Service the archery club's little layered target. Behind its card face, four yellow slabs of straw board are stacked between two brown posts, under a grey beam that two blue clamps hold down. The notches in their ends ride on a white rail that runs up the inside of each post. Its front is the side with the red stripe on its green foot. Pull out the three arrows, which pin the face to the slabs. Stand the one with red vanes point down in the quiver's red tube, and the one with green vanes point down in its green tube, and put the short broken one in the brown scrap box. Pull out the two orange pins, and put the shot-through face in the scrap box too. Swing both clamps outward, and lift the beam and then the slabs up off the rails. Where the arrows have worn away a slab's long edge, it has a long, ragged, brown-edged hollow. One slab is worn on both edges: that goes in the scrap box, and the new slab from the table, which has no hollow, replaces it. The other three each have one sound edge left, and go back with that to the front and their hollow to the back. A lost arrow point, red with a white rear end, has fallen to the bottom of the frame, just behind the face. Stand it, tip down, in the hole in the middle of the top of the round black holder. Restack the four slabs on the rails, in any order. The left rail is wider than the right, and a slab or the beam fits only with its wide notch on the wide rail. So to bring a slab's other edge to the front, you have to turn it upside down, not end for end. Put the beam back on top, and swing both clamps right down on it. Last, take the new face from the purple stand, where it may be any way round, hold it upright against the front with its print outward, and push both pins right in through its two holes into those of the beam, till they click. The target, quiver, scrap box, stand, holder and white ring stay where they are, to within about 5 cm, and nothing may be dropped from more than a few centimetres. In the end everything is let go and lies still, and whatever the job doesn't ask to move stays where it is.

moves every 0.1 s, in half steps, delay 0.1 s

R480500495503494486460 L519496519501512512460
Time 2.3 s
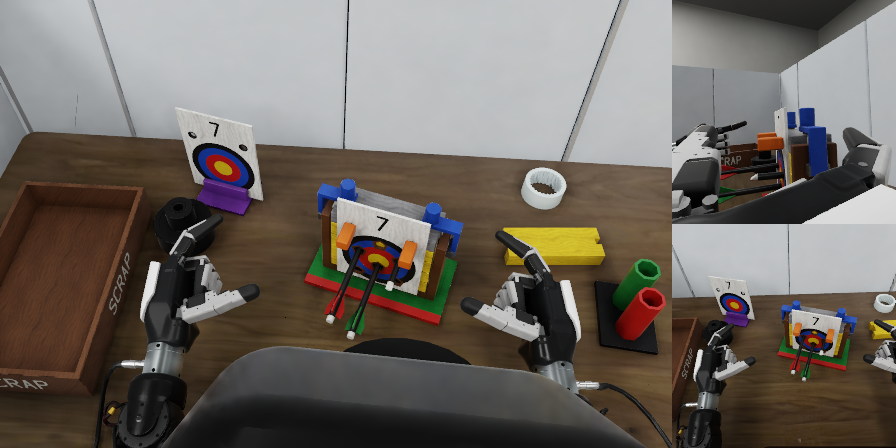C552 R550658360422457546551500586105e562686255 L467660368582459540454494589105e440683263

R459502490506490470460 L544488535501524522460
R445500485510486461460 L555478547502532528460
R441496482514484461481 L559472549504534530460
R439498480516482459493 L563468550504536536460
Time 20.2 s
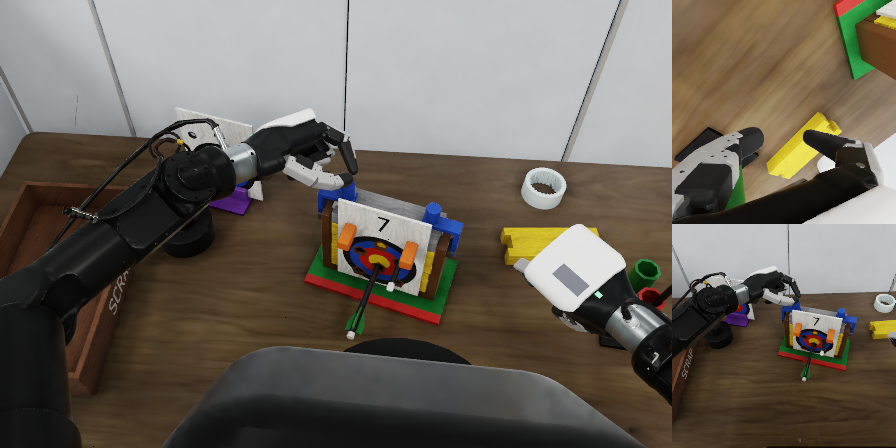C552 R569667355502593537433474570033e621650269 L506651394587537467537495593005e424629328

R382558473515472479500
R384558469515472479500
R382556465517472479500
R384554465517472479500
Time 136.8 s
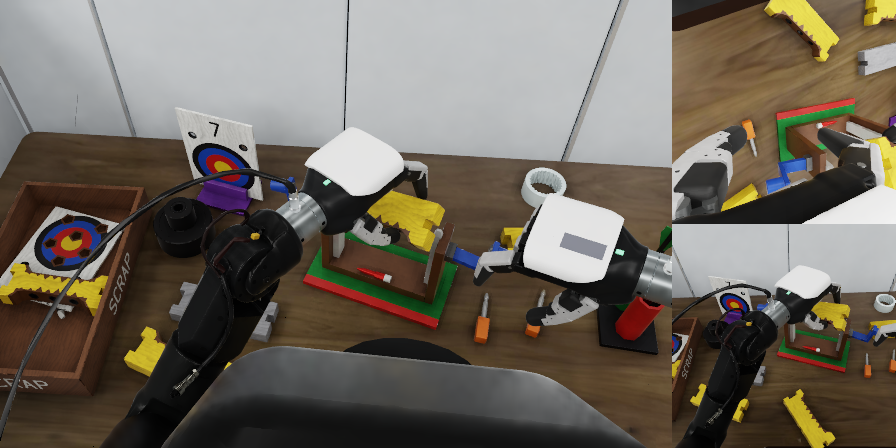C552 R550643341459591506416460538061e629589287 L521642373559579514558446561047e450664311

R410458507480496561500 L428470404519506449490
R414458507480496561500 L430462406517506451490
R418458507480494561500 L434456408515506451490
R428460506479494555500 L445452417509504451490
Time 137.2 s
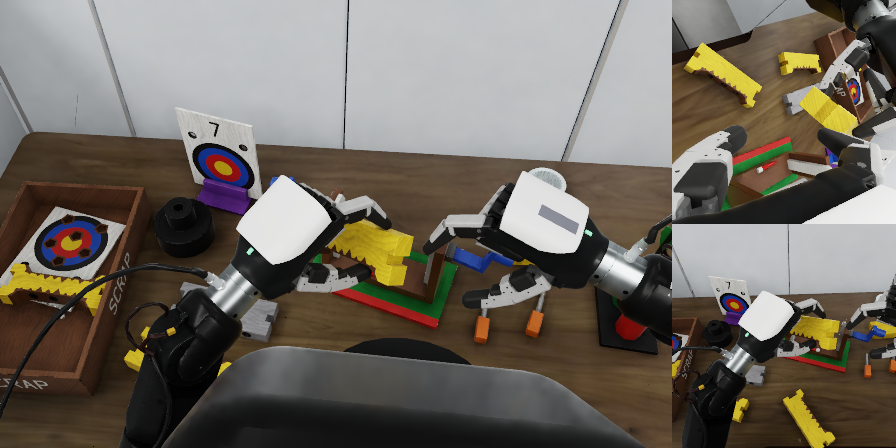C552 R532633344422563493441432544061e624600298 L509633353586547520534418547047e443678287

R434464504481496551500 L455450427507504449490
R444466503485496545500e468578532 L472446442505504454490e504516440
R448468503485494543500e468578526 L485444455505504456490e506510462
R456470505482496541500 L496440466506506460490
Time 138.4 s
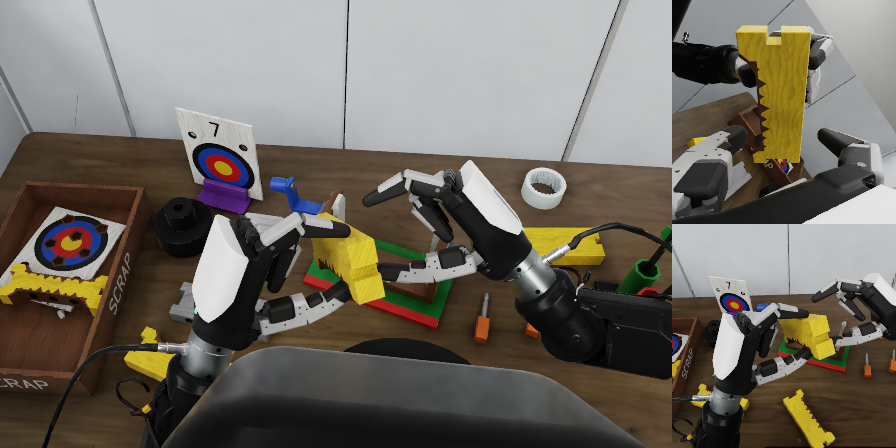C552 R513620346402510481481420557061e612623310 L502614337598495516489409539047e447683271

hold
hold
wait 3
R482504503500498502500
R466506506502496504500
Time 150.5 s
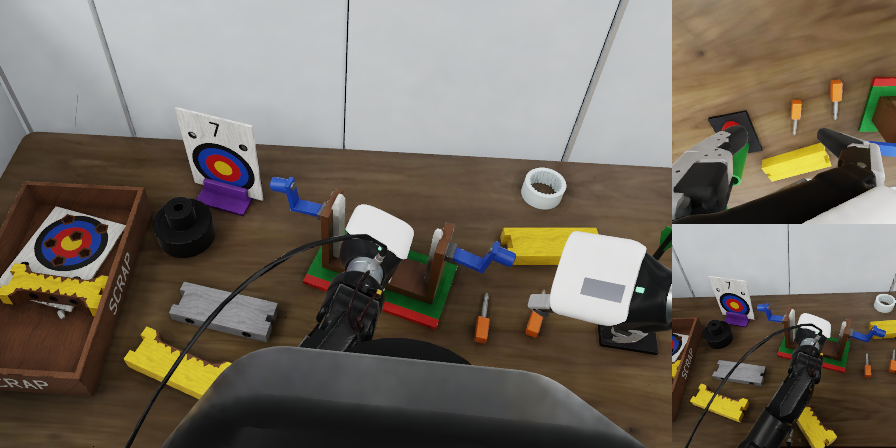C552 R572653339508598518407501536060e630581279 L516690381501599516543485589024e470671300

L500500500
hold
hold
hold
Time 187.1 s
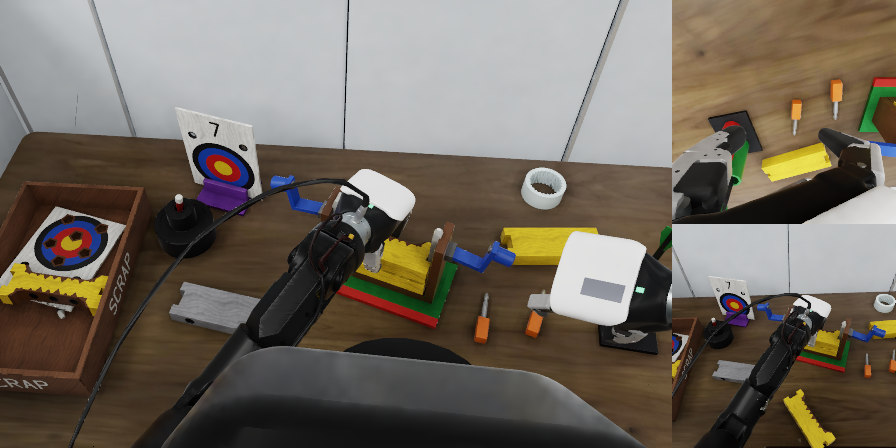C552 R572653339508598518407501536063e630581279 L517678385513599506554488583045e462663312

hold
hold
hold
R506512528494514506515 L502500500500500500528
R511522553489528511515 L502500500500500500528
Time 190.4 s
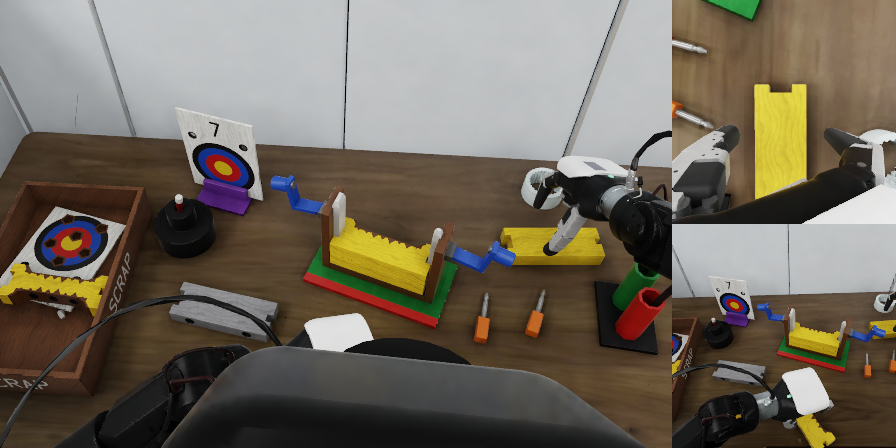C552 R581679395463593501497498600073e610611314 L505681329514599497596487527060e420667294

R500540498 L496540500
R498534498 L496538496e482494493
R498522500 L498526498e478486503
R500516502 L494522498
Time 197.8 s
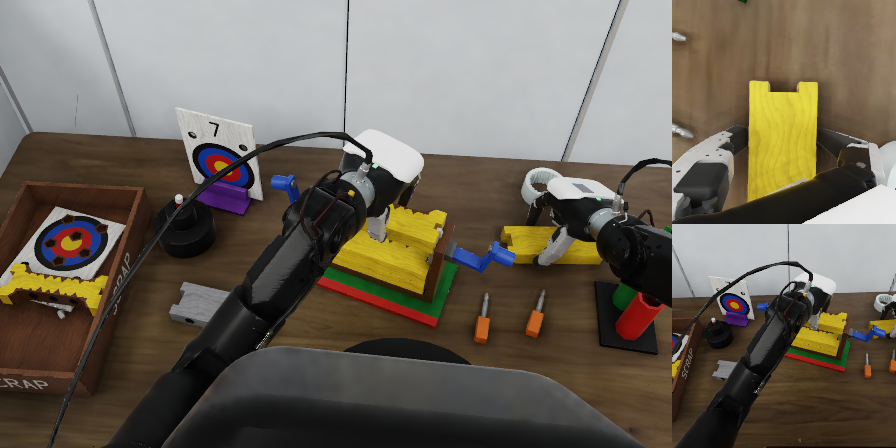C552 R580691395462592501496498600055e606618316 L519661385514599507556487582045e462655320

L498540498
L498532498
L498526498
L500520498
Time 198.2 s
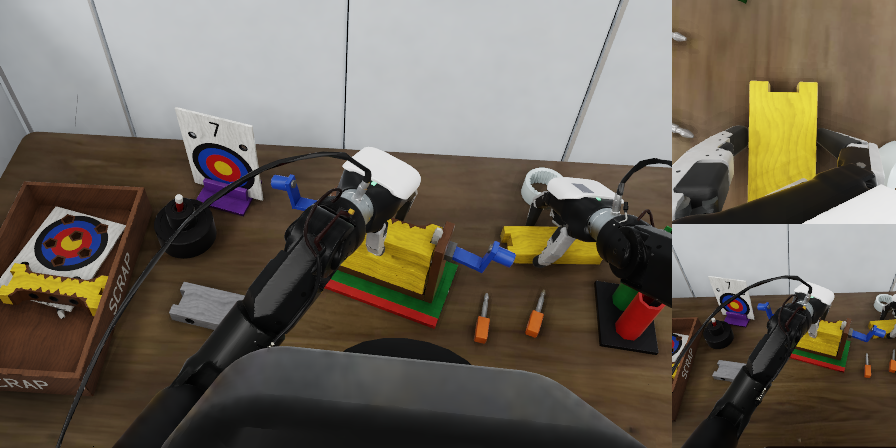C552 R580691395462592501496498600055e606618316 L518667385514599506556487582045e462658317

L500516498
L500518500
L500518500
L500520500
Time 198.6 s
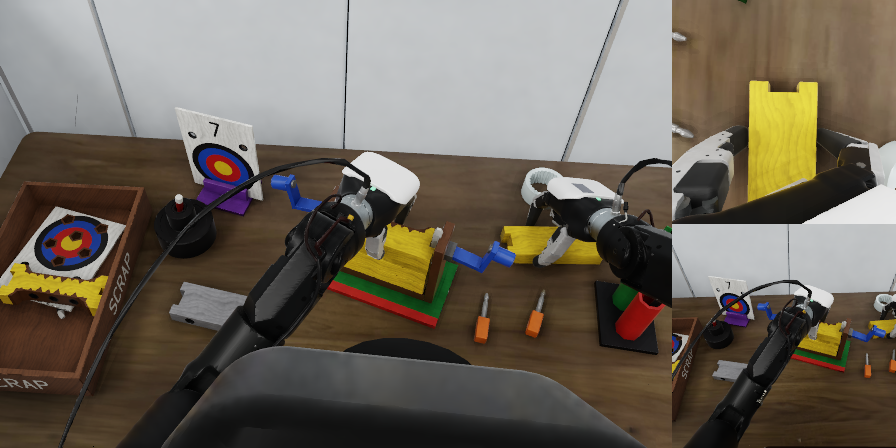C552 R580691395462592501496498600055e606618316 L518670386514599506556487582045e461659316

L500514500
L500508500
L500504500
hold
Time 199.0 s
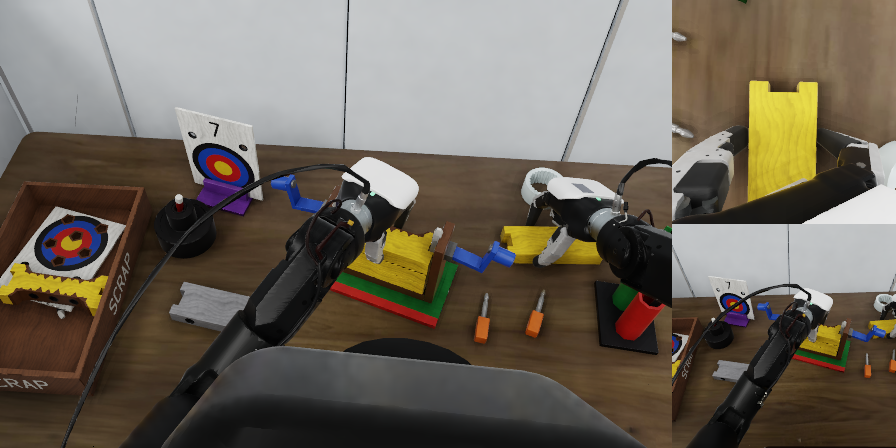C552 R580691395462592501496498600055e606618316 L518672386514599506556487582045e461660315

hold
L500502500498500500540
L500502500498500500540
L502502498498500500527
L500502498500500500508
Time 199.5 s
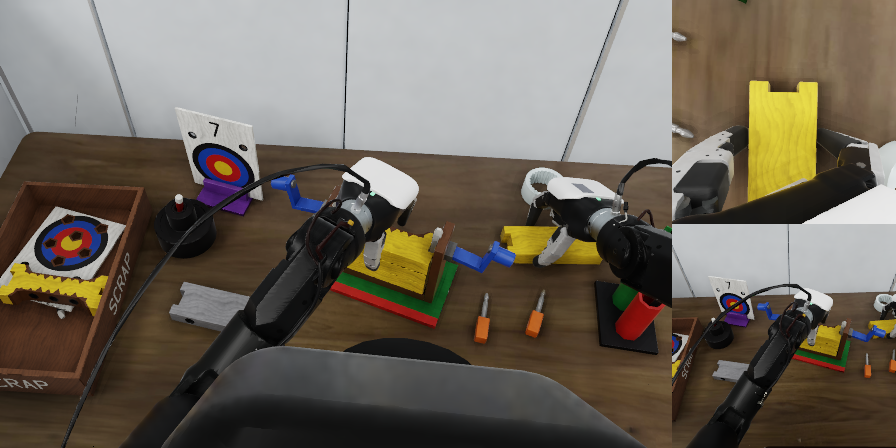C552 R580691395462592501496498600055e606618316 L518673386514599506556487582069e461660315

L500500498500500500505
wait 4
R500472498498500502490 L500458500
R498444494 L500416500
R493432478489500515490 L506410502518506499500
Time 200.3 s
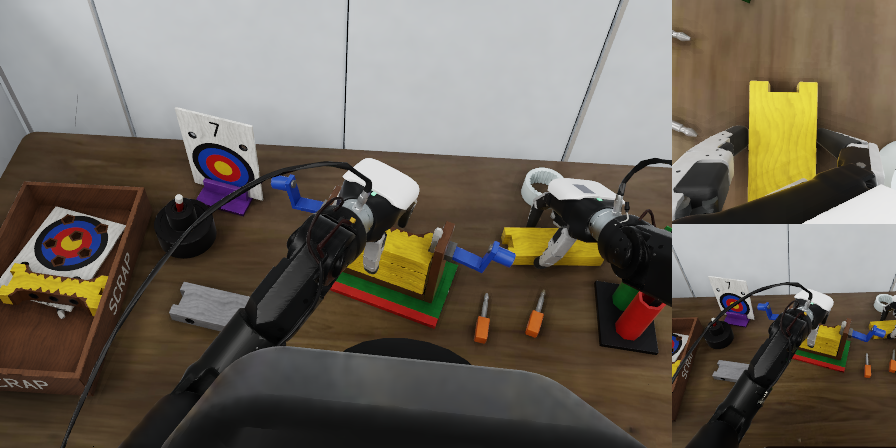C552 R580690394462592499497500600055e608616315 L518670384512599503556490582073e462659316

R480430467484500527490 L508430500532512500500
R473446448478498533490 L503468490536516504500
R468456438478496535490 L501486482536518506500
R463460424474494538490 L498492474538520506500
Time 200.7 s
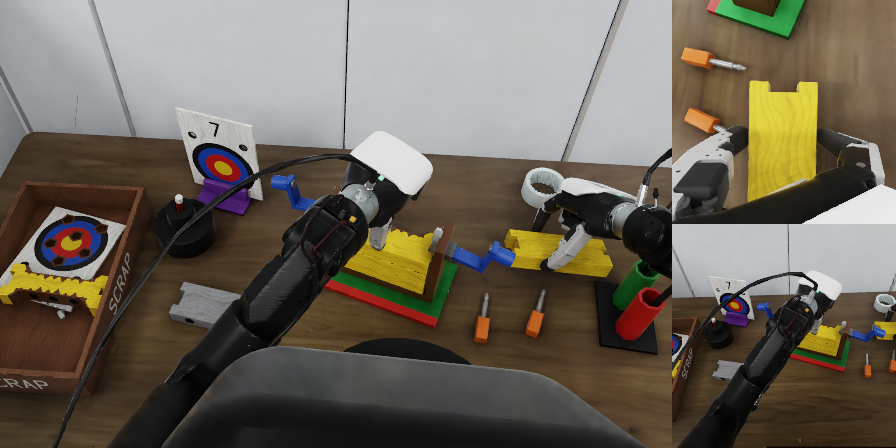C552 R578681385447584487497514599055e614609311 L520657384514597522562474574073e459658317

R461460412470494540490 L498490466542524505500
R458458402468492540490 L495490454545528507500
R456456399466492540490 L493490444549532507500
R452446401466492540490 L486486435549538507500
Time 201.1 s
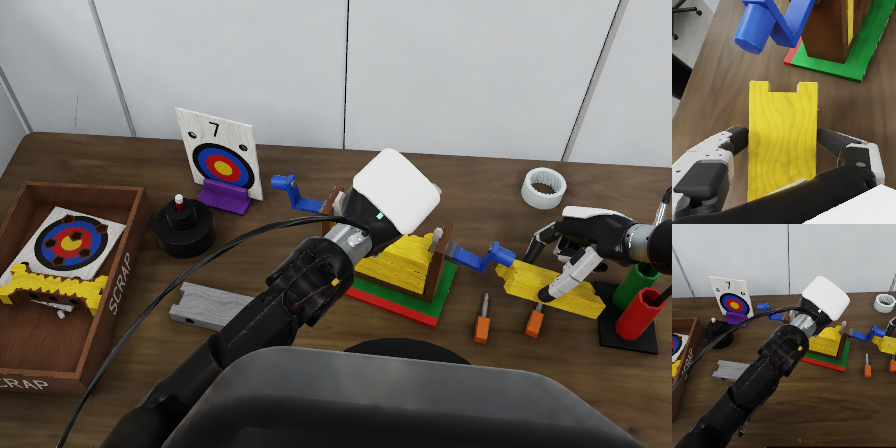C552 R571675367428562468488534593055e620606304 L521652378517586548574457551073e450663312

R450440403468492540490 L481486425549542507500
R445430415470492542490 L471480420547546507500
R439426422470492542490 L465478414545548507500
R424422444474490540490 L457474412541548508500
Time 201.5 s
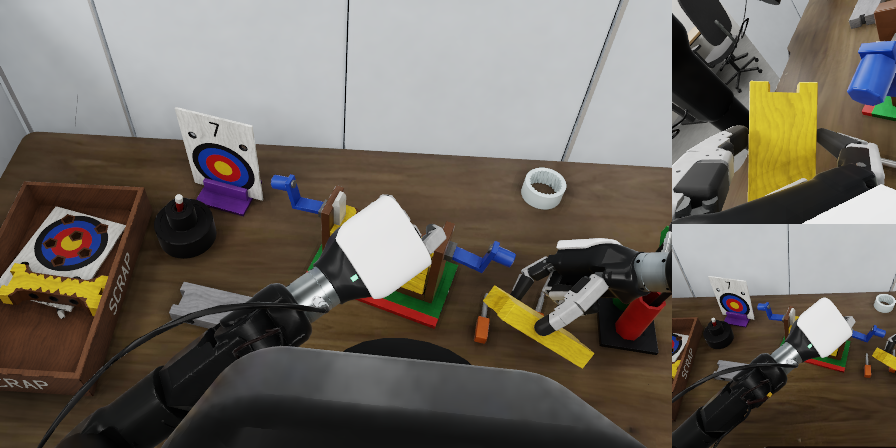C552 R563666351418535455475548584055e624604297 L520647365530569566584448516073e435665306

R413418459476490540490 L455470413537548508500e373432494
R404418478478488539490 L453466417531546508500e380412503
R397418486480486539490 L453464421527544508500
R392420497480486539490 L456462429522542507500
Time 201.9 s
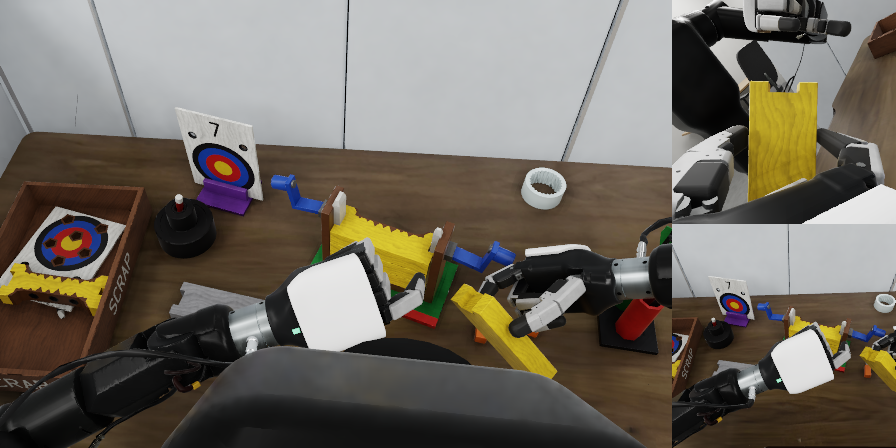C552 R547651342415499448456554571055e623605299 L513639346553552567583453470073e411653303

R392422499480488539490 L458462430520540507500e426408504
R392424503480488537490 L458462436516536507500e432396508
R396426504480488535490 L456460437517536509500
R398428504480488535490 L474478462510522507500
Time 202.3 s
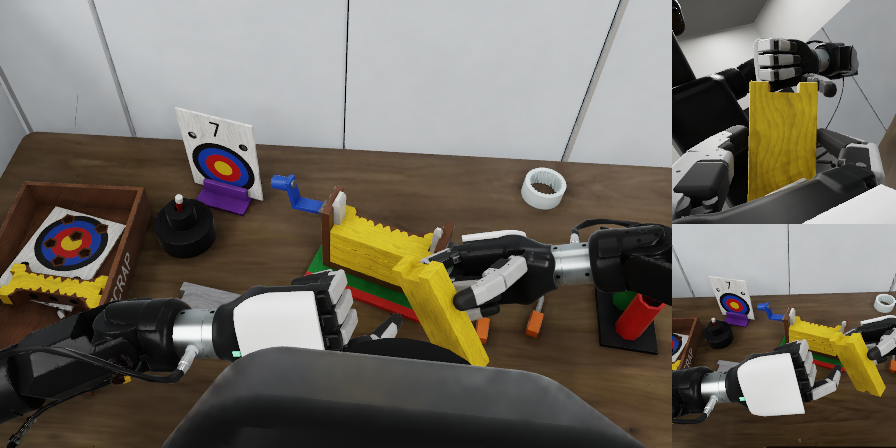C552 R528638343422469446438551560055e616609308 L506631332569546556572461443074e398639304

R400428506480490535490 L489492487504508504500
R436454502487492523490 Le493472508
R472480500496496508490e479496517 Le494474508
R496492502e494488506
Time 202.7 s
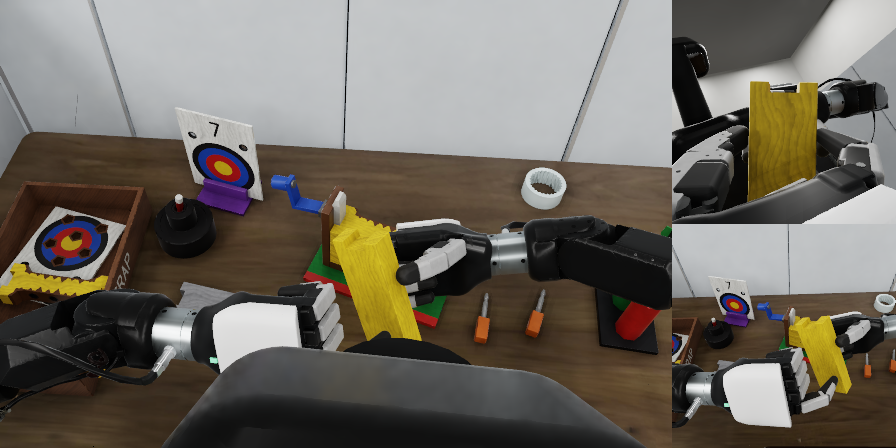C552 R513629343433450446426545550055e607614316 L504629328572545553569464437074e395632304

R500492504
R498488504
R498488504
R498488502
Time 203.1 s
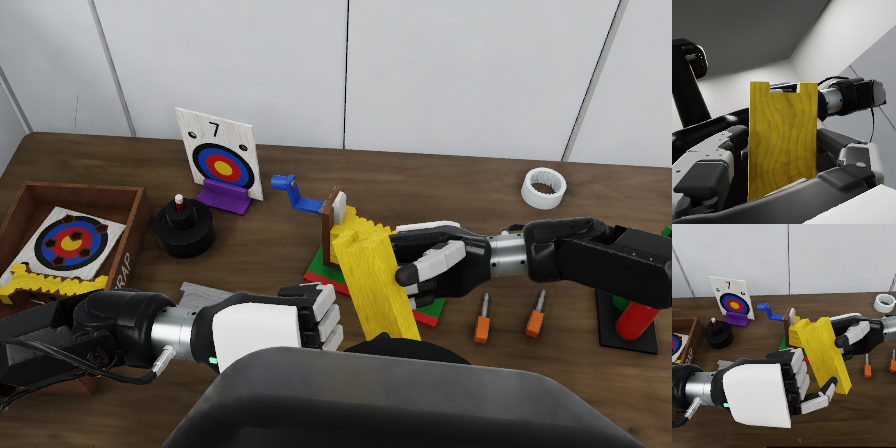C552 R513629343432450446427546550055e607613316 L504629328572546553569464437074e394630305

R498492502
R500496500
hold
hold
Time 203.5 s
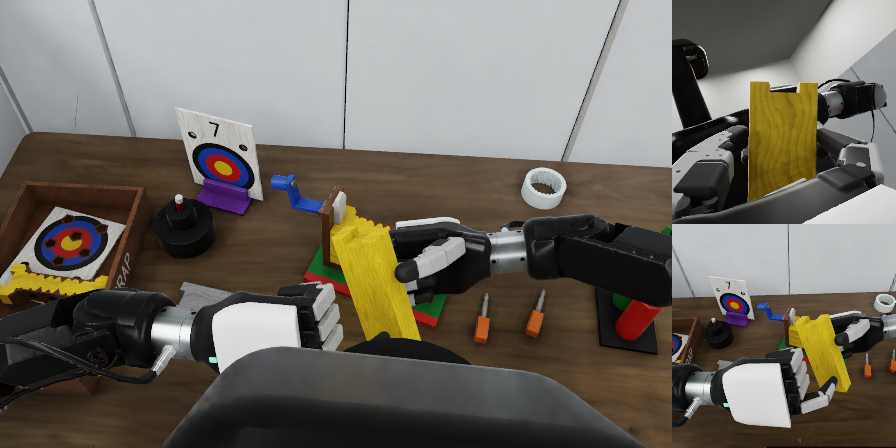C552 R513628343432450446426545551055e607613316 L504629328572545553569464437074e395630305

hold
L512512507498500498500
L523522515498500494500
L521520513
L521514511e517506517
L519510513e515494521
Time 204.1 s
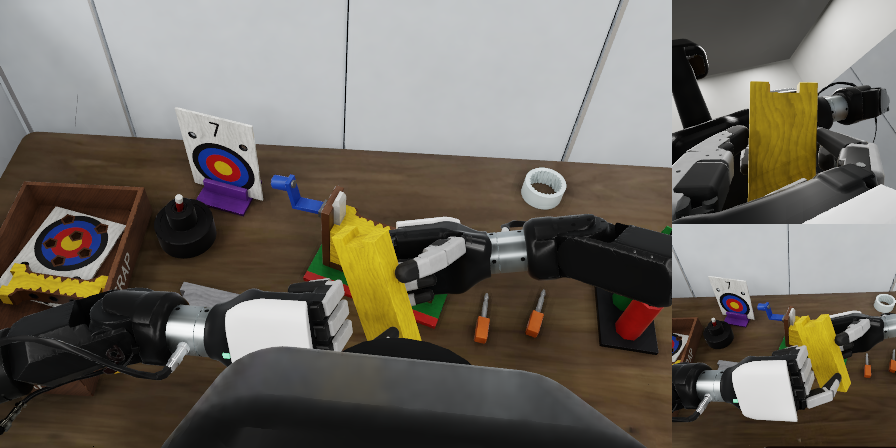C552 R513628343432450446426545551055e607612316 L507632331573544553568462438074e397633306

L519508515
L513504509
L510504507
L512504507
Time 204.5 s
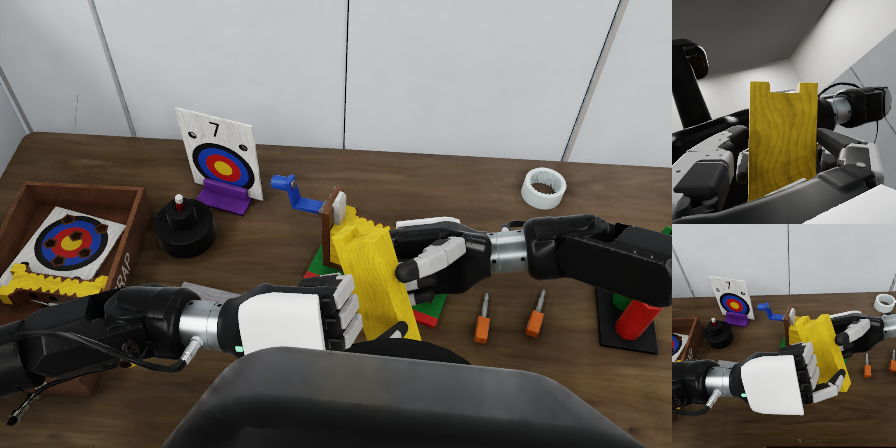C552 R513628343432450446426545551055e607612316 L509633333572545553569461438074e399632309

L515506509
L515506509
L513506509
L508502504e507494510
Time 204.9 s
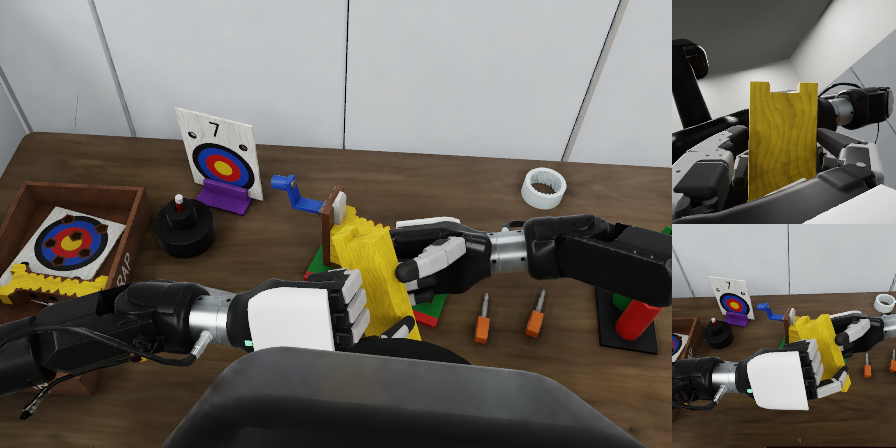C552 R513628343432450446426545551055e607612316 L511634335572544553569461438074e401633311

L504502500e502492508
hold
hold
hold
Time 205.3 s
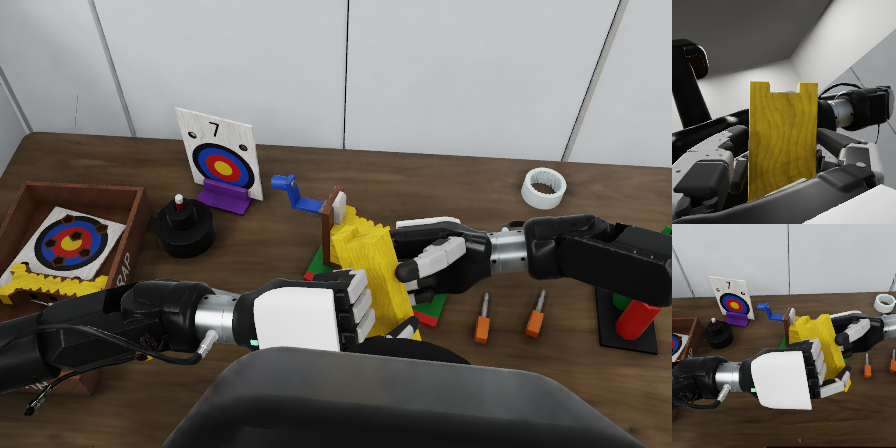C552 R513628343432450446426545551055e607612316 L512634335573544552568461438074e402632312

hold
L502500500500500500461
L502500500500500500461
L500500500500500500483
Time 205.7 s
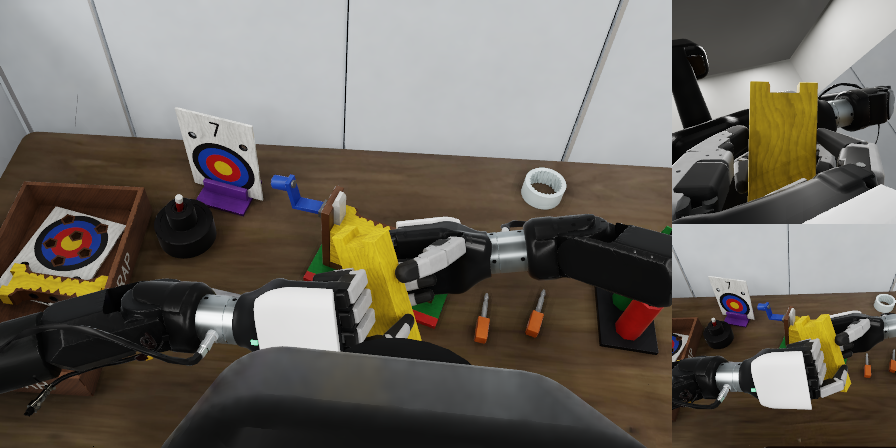C552 R513628343432450446426545551055e607612316 L512634335573544552568461438058e402632312

L500500500500500500487
L500500500500500500487
L500500500500500500487
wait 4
R500500500500500500531
R500500500500500500531
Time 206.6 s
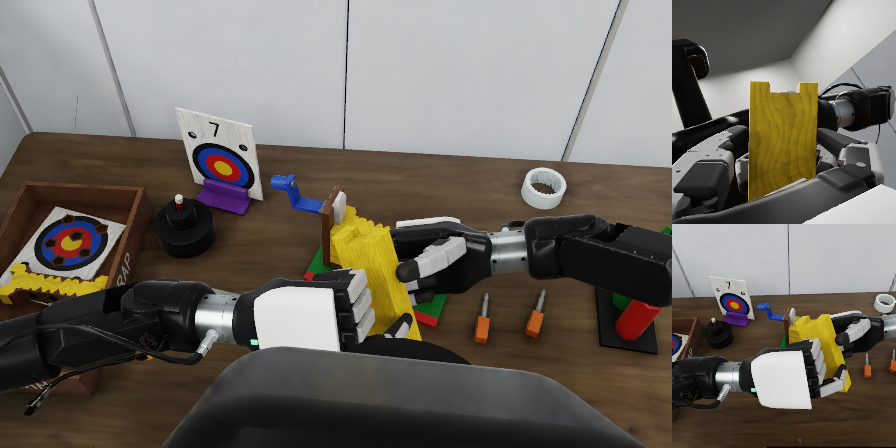C552 R513628343432450446426545551057e607612316 L512634335573545552568462438057e402632312

R500500500500500500518
R500502500500498500506
hold
hold
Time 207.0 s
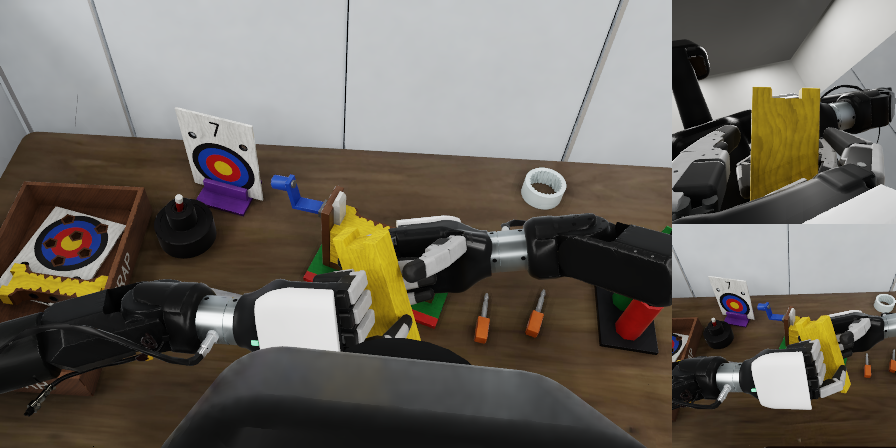C552 R513627344432450446426544551073e607612316 L512635335572545552569462438057e402632312

hold
hold
hold
R521512523
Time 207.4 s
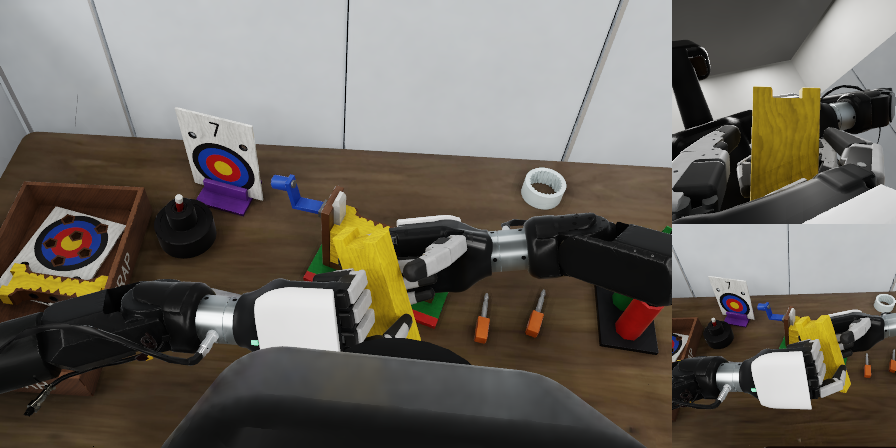C552 R513627344433449446426544551073e607613316 L512635335572545552569462438057e402632312

R543522547
R567528552500518498500 L489466515506488492490
R579530541498532498500 L476432532511474485490
R593524520496538500500 L468412540515468479490
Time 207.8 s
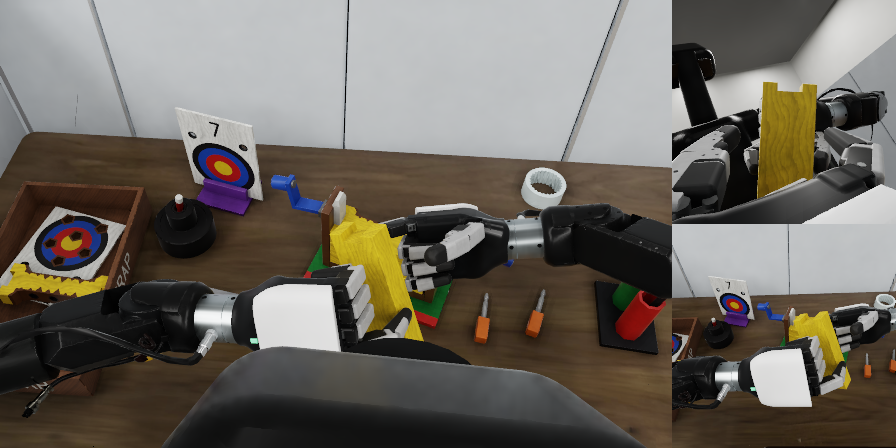C552 R521630350431449449428543554073e608614315 L511631337571542557570461441057e401632311

R603518510496542502500 L468414538515468479490
R608516503496546502500 L479422547511462477490
R615516505496550502500 L490430559507458476490
R615518511498550500500 L517464575493456478490
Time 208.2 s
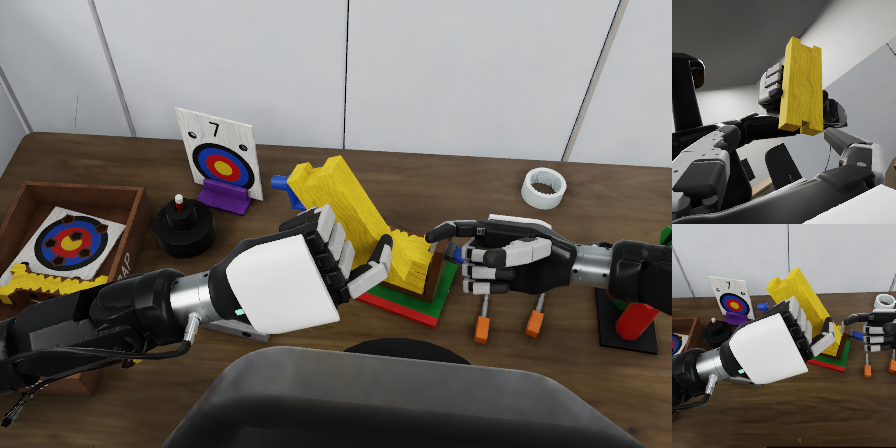C552 R540633353420447470445544571073e621614301 L505615347558527577578455457057e401633310

R611520519500552498500 L543498584479458479490e604592532
R602518522500550496500 L561528586467460484490e630602532
R595518520500544496500 L565538586461462484490
R589516519500542498500 L563548580453464487490
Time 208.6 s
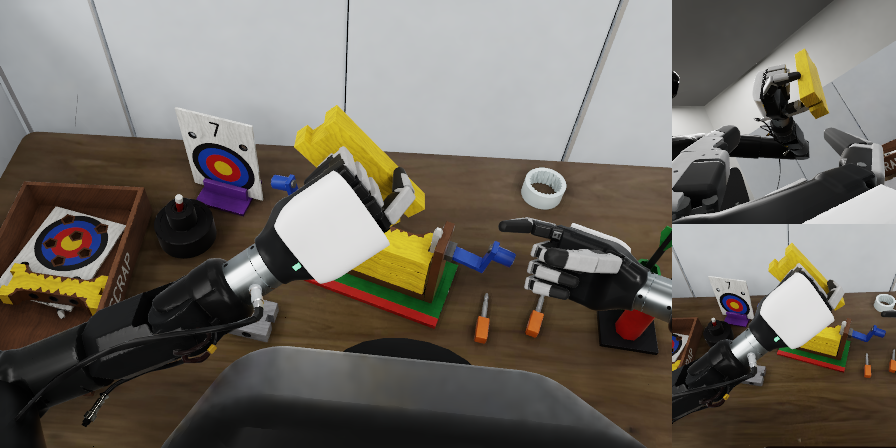C552 R560636356414448498471544585073e630613286 L510617364535534587582443489057e417646315

R589516521500542498500e520510441 L561548576449466489490e640544526
R557512509498526498500e513514457 L552544565445470489490e631530520
R524506501498512498500 L546542557441474490490
R504504496 L535538546441480490490
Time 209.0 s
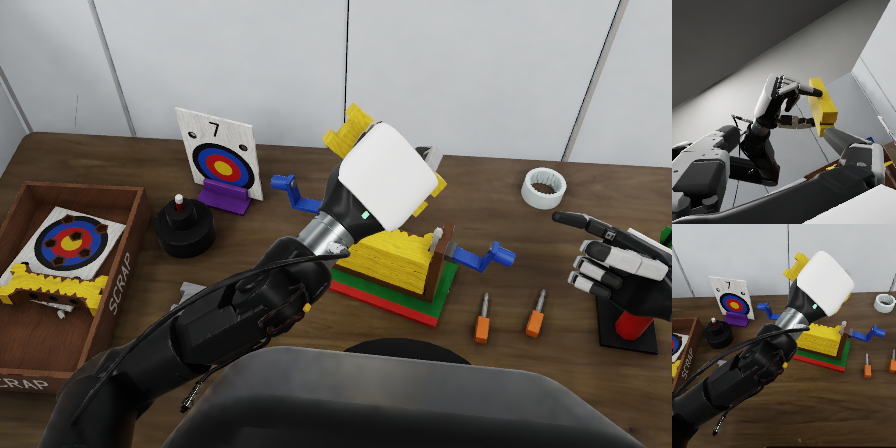C552 R573637359415449516491543590073e633614278 L519629379518563575576443531057e440654319

L523532543441482490490e587488519
L512530531441486488490e575488513
L507530524439488484490
Re500514492 L503530512443492483490
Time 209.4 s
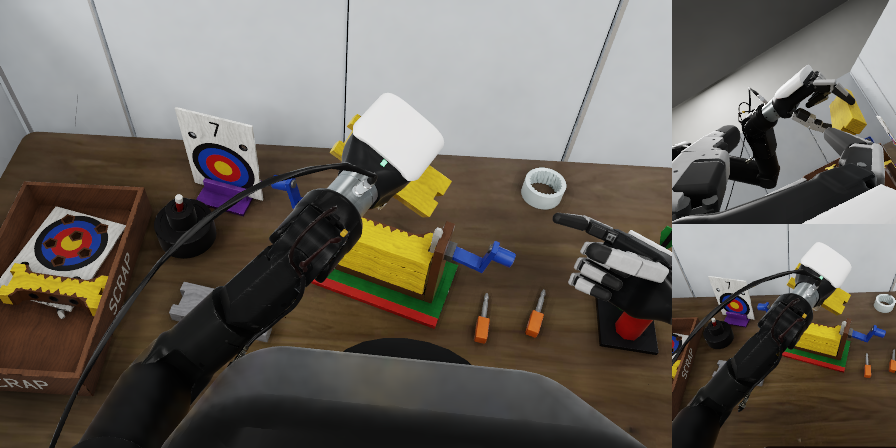C552 R573638359415449517491544590073e633614277 L521638387516588544567457561057e454652322

Re500516492 L498524508447492483490
L498522502455492483490
L500520498459492484490
L502522492463494484490
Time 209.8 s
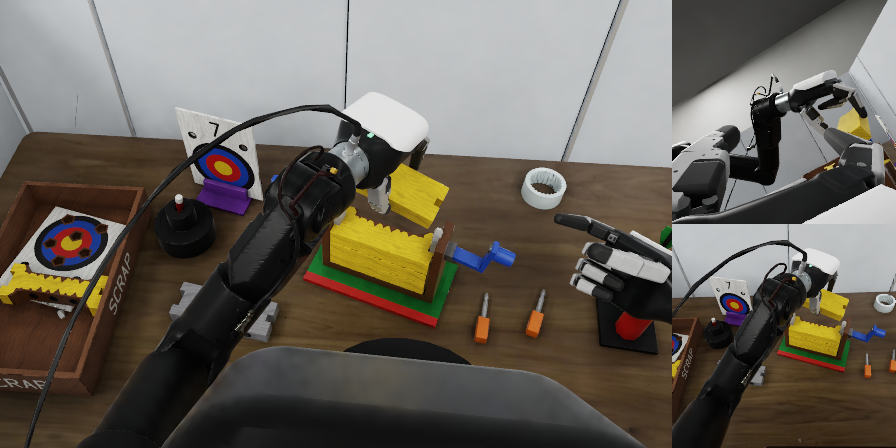C552 R573638359415450517492544589073e633615276 L520645388525596513559475577057e459649324

L503522490465494482490
L504526492473494486490
L502532494479496491490
L504522494488500497490
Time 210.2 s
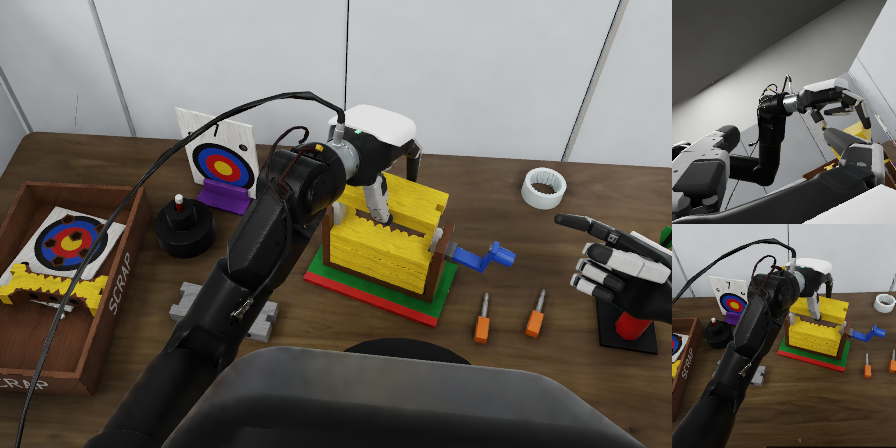C552 R573638359415450517492544589073e633616276 L520650386534594495553486584057e461649324

Re500510496 L504510496
Re500510496 L504502496e508506496
L504498496e508506496
L504500498
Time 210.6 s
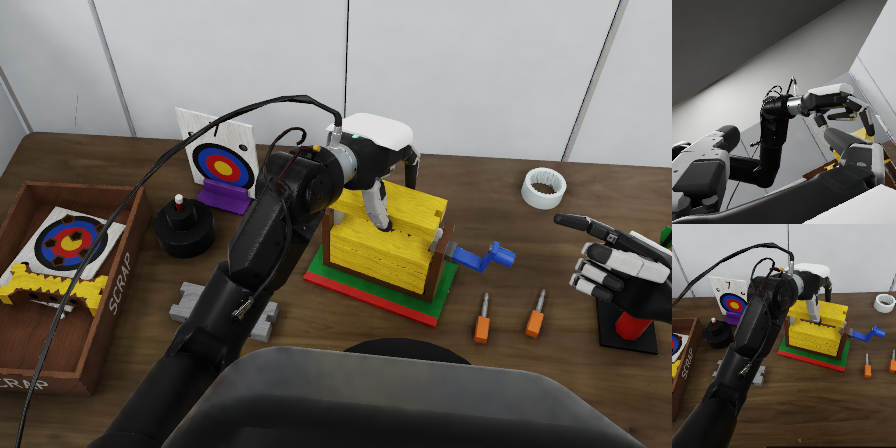C552 R573638359415450517492544589073e633617276 L520652386535593491552489584057e462650323

hold
hold
hold
L502502502502500500490
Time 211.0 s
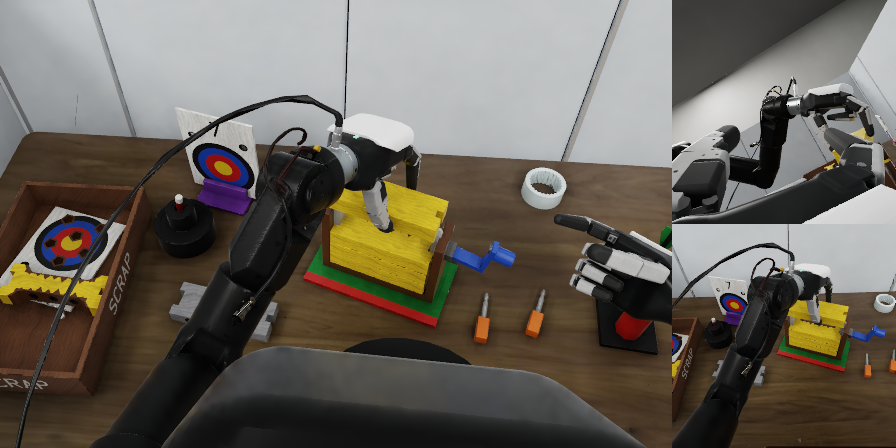C552 R573638359415450517492544589073e633617275 L520652385535593490553489584057e463650323

L500504506
L500508504
L500512502
L500514500
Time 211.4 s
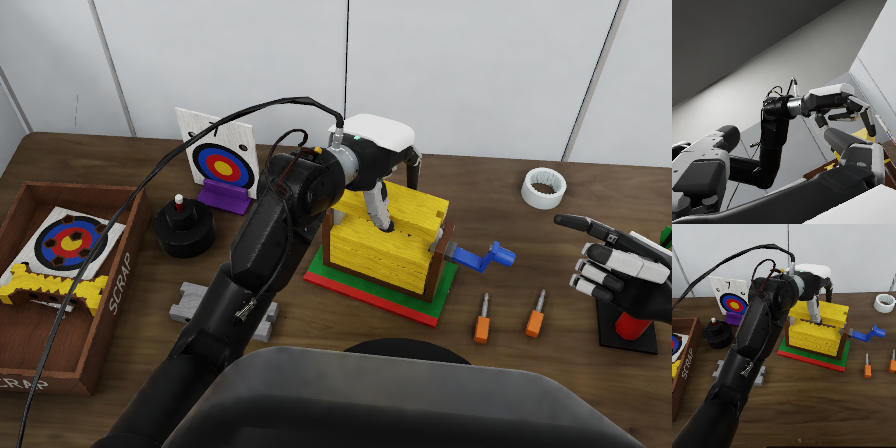C552 R573638359415450517492544589073e633617275 L521653386535593491553488584057e463651323

L500516500
L498518500
L498518502
L498516500
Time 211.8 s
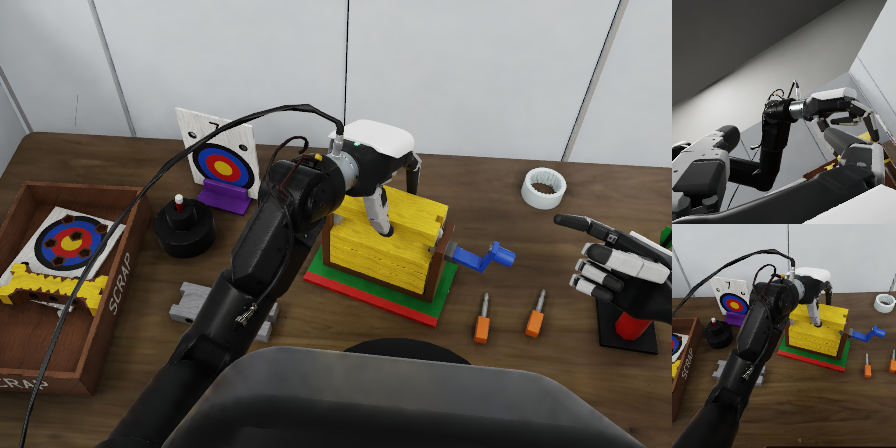C552 R573638359415450517492544589073e633617275 L521655386535593491553488584057e463652322

L500516500
L500516500
L500516500
L498516500
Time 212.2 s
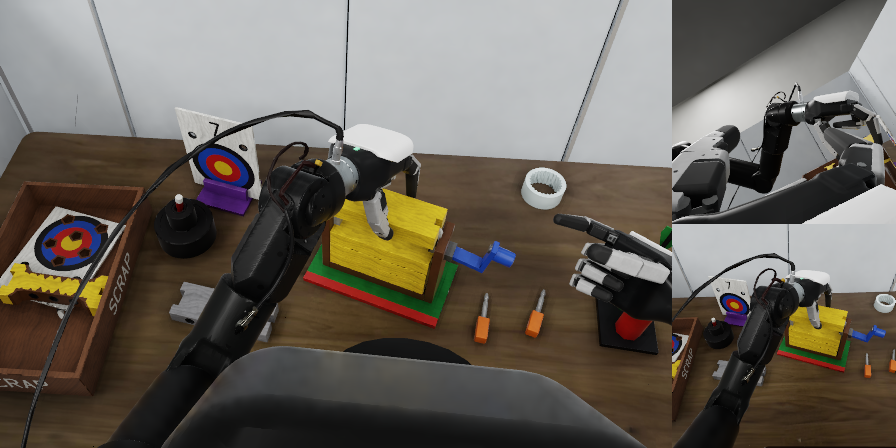C552 R573638359415450517492544589073e633617275 L521658386536593491553487584057e463653321

L498516500
L500514500
L500516500
L500518500
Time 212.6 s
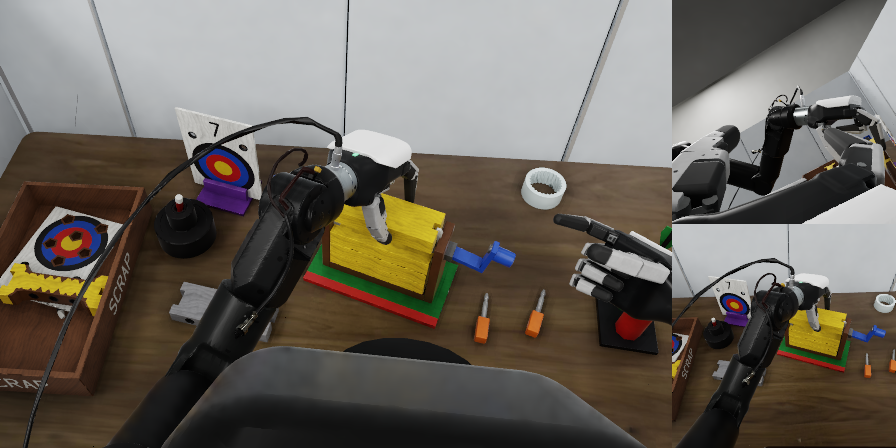C552 R573638359415450517492544589073e633617275 L520660386536593491552488584057e462655320

L500516500
L500516500
L500516500
L500514500
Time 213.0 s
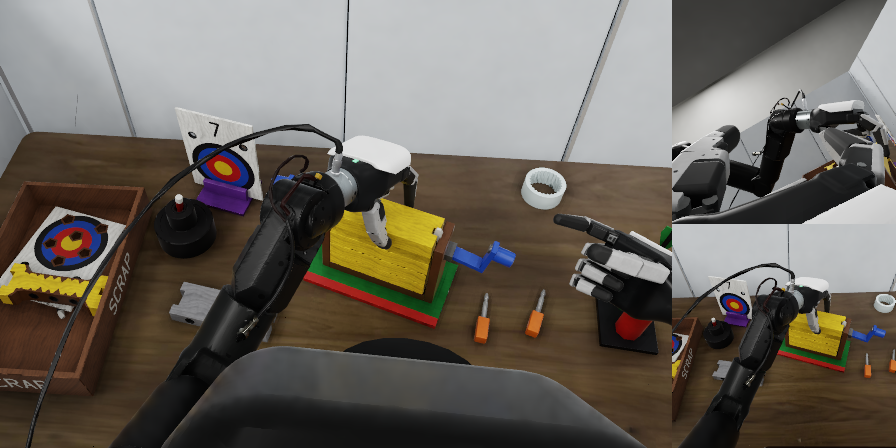C552 R573638359415450517492544589073e633617275 L521663386536593491553488584057e462656319

L500514500
L498516500
L498516500
L498510500
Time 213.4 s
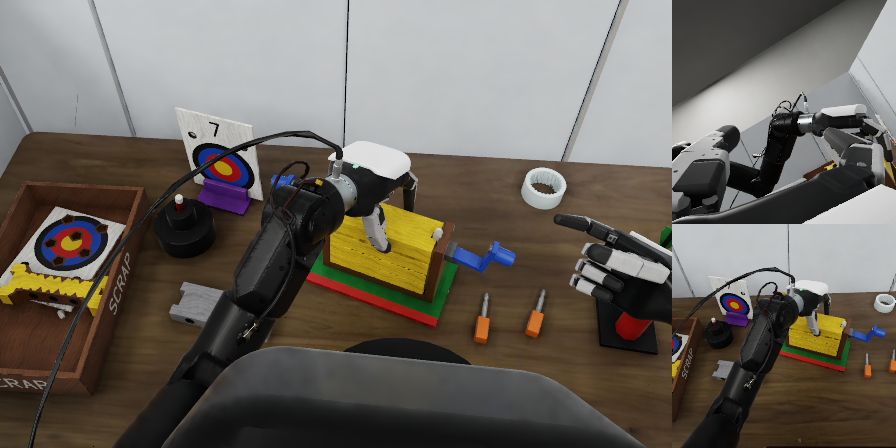C552 R573638359415450517492544589073e633617275 L521665386536593491553488584057e462657318

L500504500
hold
hold
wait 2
R494512502507498488460 L500500500502500498530
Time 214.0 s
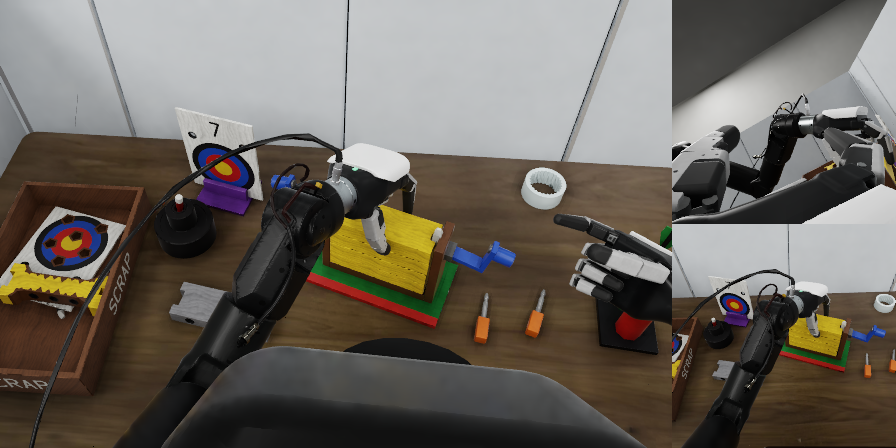C552 R573638359415450517492544589073e633617276 L520666386536593491552488584057e462657318

R488526505512496473460 L500500500502500498530
R487532509516496467460 L500500500500500500518
R489530513518496467473 L500504498498500500506
R487532513520496465483 L488470493500502496500
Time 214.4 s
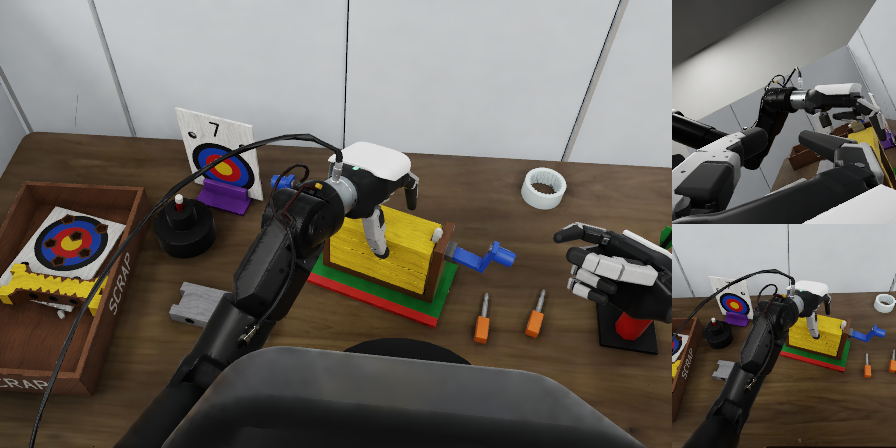C552 R571642359408463511495539592026e633617277 L521666386536593493553486584073e462658317

R485536513522496463500e493518512 L477434487502504492500
R485540513526494458506e491524513 L441444478505508486500
R485546515526492458505 L402470472507508482500
R489548515524494460500 L378510463503504486500
